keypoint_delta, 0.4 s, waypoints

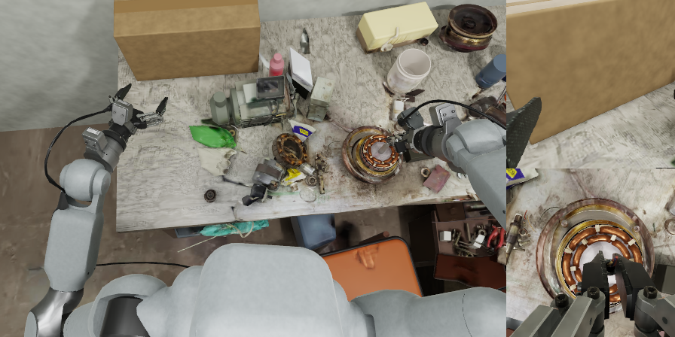R 368 922 371, -16 91 38, 91 -1 41, 12. L -259 911 502, 35 26 90, 93 0 -37, 100. Camera 1093, 1 95 30, 100 -2 0

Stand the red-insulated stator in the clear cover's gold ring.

R498502498510500505489500495
